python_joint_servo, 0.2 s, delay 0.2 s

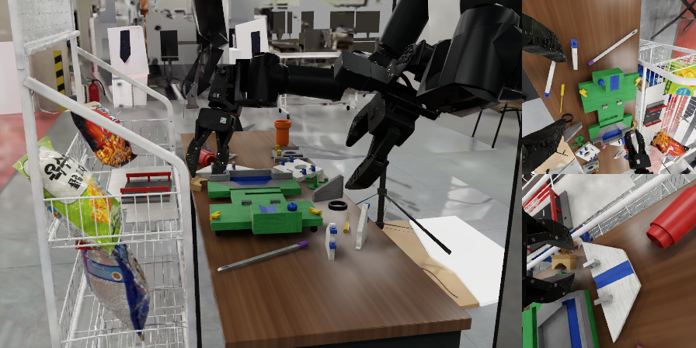R joints -28 -10 2 -76 -119 -25 -79, 561 -270 38, 29 22 -93, -88 44 -17, 42. L joints 0 50 -1 -121 114 68 36, 357 153 162, 31 -56 -77, -28 -82 49, 92. Camera 698 1046 438, -20 -94 -29, -98 21 0
right.servo_j([-0.482, -0.169, 0.036, -1.321, -2.072, -0.429, -1.377])
right.gripper.move(0.042)
left.servo_j([-0.007, 0.876, -0.022, -2.110, 1.997, 1.180, 0.622])
left.gripper.move(0.092)

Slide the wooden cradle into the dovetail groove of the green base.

right.servo_j([-0.502, -0.232, 0.145, -1.292, -2.195, -0.493, -1.316])
right.gripper.move(0.008)
